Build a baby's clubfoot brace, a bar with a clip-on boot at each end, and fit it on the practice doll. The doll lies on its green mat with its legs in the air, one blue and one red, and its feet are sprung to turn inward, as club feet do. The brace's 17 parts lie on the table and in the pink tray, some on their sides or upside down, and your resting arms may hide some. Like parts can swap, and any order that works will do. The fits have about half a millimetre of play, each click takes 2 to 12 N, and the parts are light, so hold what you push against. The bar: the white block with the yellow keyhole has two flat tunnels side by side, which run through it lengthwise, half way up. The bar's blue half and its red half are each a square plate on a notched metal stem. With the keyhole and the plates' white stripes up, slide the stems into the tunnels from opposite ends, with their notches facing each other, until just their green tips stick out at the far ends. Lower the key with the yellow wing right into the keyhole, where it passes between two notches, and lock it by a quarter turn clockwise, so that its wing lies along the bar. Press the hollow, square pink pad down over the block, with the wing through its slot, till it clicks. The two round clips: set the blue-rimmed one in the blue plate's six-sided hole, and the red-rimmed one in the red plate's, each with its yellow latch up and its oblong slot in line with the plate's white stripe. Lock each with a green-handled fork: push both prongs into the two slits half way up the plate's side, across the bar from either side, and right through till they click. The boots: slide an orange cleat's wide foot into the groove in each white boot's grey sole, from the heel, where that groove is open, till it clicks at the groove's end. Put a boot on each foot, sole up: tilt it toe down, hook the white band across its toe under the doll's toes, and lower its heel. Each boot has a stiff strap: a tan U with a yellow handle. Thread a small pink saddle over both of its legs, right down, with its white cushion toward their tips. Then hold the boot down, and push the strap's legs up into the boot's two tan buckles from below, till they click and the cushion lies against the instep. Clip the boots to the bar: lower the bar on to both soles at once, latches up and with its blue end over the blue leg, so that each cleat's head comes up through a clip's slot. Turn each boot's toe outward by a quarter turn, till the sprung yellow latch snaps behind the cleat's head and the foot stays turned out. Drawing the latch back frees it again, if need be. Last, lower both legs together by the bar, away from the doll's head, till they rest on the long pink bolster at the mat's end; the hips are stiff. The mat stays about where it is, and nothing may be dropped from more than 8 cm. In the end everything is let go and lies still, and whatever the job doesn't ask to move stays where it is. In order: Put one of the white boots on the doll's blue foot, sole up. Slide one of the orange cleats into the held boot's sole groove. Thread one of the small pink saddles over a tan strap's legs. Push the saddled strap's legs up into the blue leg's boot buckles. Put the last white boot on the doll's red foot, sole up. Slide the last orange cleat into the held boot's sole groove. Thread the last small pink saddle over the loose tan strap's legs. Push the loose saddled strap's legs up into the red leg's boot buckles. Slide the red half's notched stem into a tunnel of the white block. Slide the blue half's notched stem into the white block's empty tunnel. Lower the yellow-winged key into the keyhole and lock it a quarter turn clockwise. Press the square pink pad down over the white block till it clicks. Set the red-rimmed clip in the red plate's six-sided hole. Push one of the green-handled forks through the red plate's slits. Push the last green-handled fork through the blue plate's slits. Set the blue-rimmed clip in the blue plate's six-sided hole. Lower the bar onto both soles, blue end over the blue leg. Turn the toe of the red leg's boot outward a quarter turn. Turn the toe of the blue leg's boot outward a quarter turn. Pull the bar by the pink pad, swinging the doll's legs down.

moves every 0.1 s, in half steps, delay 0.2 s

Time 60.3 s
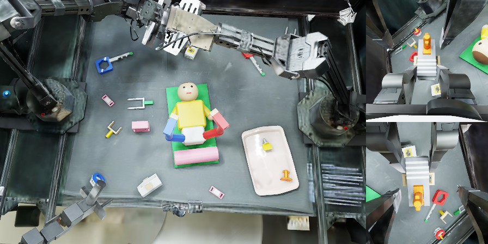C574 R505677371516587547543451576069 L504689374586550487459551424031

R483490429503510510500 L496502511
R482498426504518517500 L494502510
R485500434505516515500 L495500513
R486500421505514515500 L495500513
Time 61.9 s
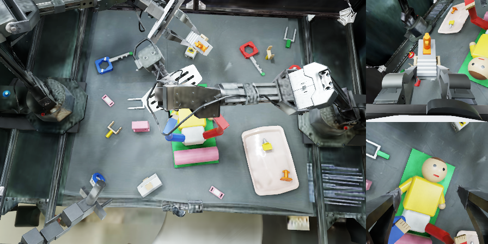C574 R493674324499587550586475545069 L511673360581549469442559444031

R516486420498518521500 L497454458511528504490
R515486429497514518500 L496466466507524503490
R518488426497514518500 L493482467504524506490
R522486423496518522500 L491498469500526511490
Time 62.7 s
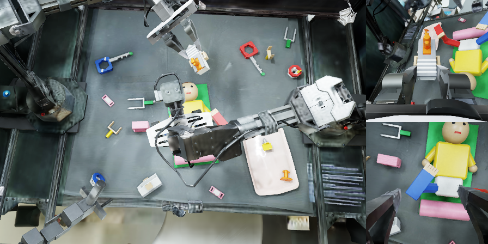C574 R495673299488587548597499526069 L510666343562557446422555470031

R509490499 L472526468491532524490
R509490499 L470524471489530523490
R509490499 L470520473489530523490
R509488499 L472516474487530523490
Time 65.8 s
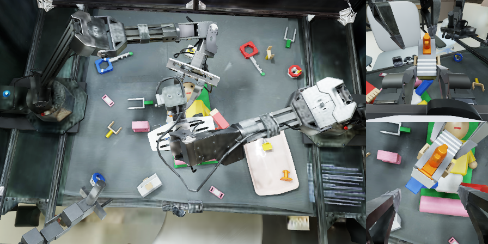C574 R496672298488587548597500525069 L499679310465533413407502538031

R506492500 L499494508
R506492500 L499494508
R506492500 L499494508
R506494500 L498494510
R504496500 L498494510
R504498500 L500494506
L499494508
R503502499 L499492508
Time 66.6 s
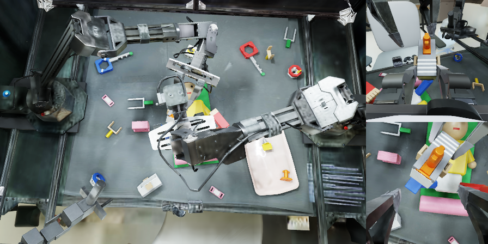C574 R496671298488587548597500525069 L499679310465533413408502538031

L499494508
L499494508
L499492508
L498498506501500498490
L495504502
L495502502
L495504502
L494504498
L496500500
L498496499
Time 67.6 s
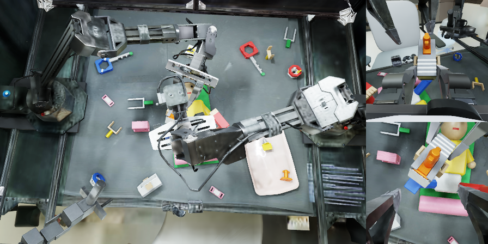C574 R497671298488587548597500525069 L498681310464533413408502538031

L497492501
L497490501
L499490502
L499488502
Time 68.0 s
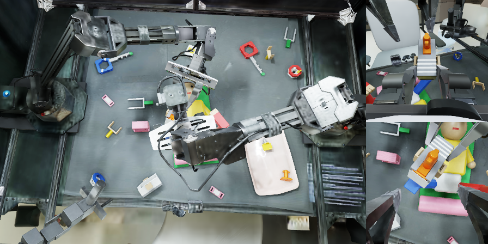C574 R497671298488587548597500525069 L498682309465533412407501538031

L499488502
L499488502
L497488501
L499490502
L499492502
L497492501
L499492502
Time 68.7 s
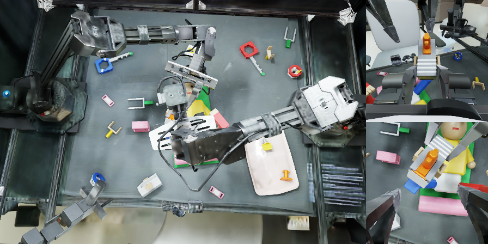C574 R497671298488587548597500525069 L498682309465533413407502538031

L499494502
L499492502
L499492502
L499492502
L499494502
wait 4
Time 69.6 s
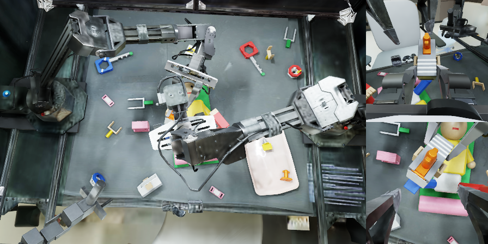C574 R497671298488587548597500525069 L498681309465534413408502538031

L500502500
L500506500
L499508497
L500508496
L500508496
L500508496500502500490
L498510493
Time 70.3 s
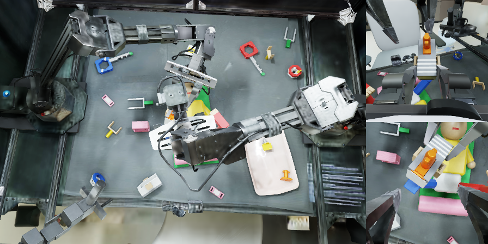C574 R497671298488587548597500525069 L497682309465534413407503538031

L498510493
L498510493
L500510496
L500508496
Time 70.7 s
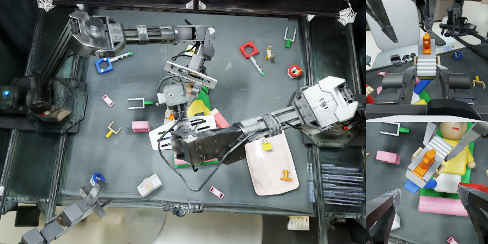C574 R497671298488587548597500525070 L497682309465534413408503538031

L500506496
L498512493
L497516490
L497520490
L498520489
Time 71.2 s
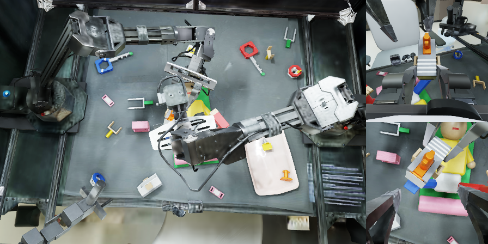C574 R497671298488587548597500525070 L497683309465534413408503538031

L499514491
L499510491
L498510493
L500508496
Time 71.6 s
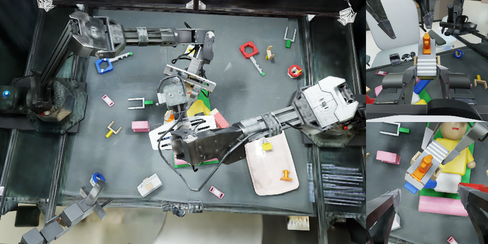C574 R497671298488587548597500525070 L497685308465534413408503539031

L500508496
L500506496
L501506496
L500506496
L500506496
L500508496
L500506496
L500508496
L500506496
L498506489
L494506483503500499490
L496504483
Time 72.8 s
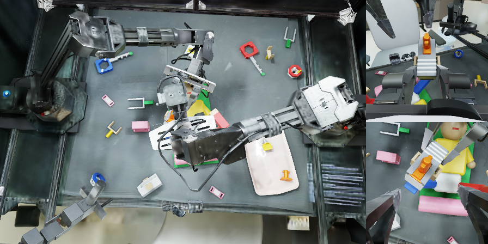C574 R497671298488587548597500525070 L497685308465534413408503538031

L494502483
L494504483503502499490
L493504484
L495504485515502495490
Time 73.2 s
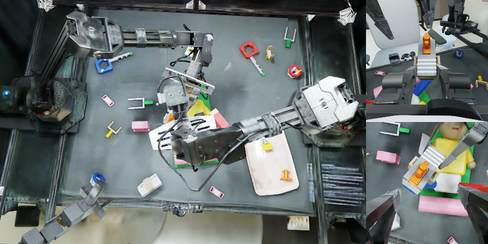C574 R497671298488587548597500525070 L496685306465536413408503538031

L496506488528500489490
L497504490521500491490
L498504493510500497490
L500506496
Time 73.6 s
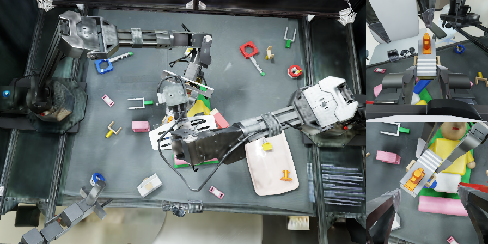C574 R497671298488587548597500525070 L495685304467545417408504539031

L499506497
L499506497
L499504497
L499504497
L501504496
L501504498
L501506498
L499504497
L501504498
L501504498
L499504497
L500506496511498498490
L501506496522498494490
L500508494530498490490
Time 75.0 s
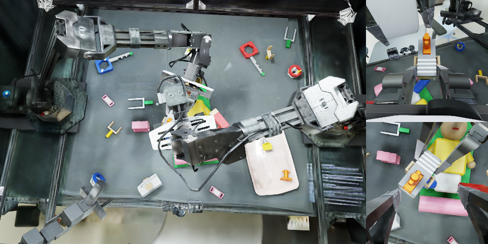C574 R497671298488587548597500525070 L495686304467548419408504540031

L500510496530500490490
L501512496530500490490
L503514499530498490490
L502512501520498493490
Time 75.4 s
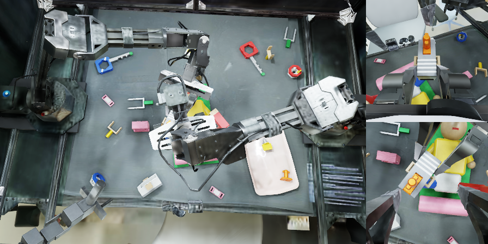C574 R497671298488587548597500525070 L495686304471563428409504540031

L502510501511498498490
L500510500
L502508501
L502510501
